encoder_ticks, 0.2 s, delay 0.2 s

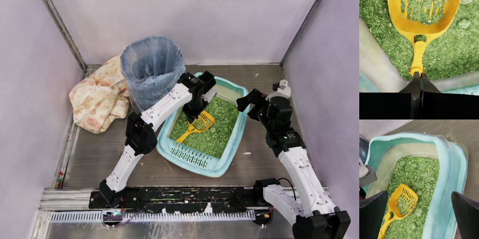R joints 7 52 45 -15 2 29, 320 -250 250, 93 9 -36, -9 -89 -44, 87. L joints -46 136 139 -85 1 -4, 314 -27 131, 9 -13 -99, -67 -74 4, 0. Camera -154 28 978, 49 0 -87, -1 -100 0
2129,2634,2565,1872,2074,2377,87,1524,3596,3625,1076,2065,2003,0

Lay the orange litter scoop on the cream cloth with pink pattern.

2129,2634,2565,1872,2074,2377,87,1468,3537,3403,1271,1962,2045,47
